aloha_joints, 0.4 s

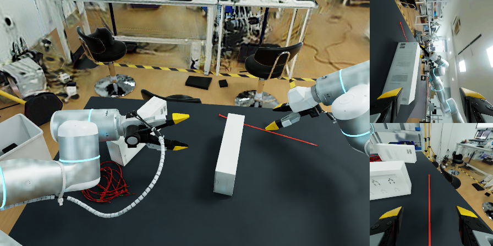R joints -63 46 -28 51 -45 34 5, 1021 -190 67, 23 73 -64, 95 -30 0, 109. L joints 73 68 36 101 -6 47 -53, 774 104 194, 21 -98 -4, 3 -3 100, 110. Camera 164 22 792, 73 11 -67, 14 -99 0
[1.272, 1.182, 0.634, 1.762, -0.106, 0.818, -0.922, 0.79, -1.102, 0.811, -0.497, 0.889, -0.789, 0.595, 0.095, 0.78]

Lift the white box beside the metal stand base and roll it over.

[1.272, 1.182, 0.634, 1.761, -0.105, 0.817, -0.923, 0.78, -1.326, 0.773, -0.362, 1.110, -1.009, 0.454, -0.155, 0.78]
